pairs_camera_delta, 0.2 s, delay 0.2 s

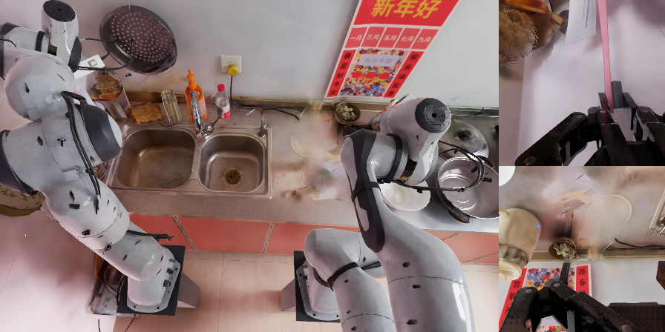R 347 -97 873, 1 0 100, -100 -4 1, 88. L -667 -338 1004, -54 17 82, -59 62 -52, 20. Camera 1112, 2 -49 -87

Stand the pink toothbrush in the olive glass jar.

L: position x=+1 y=-1 z=-1 rotation rx=+0.5 ry=-0.6 rz=+0.5 grip=-20
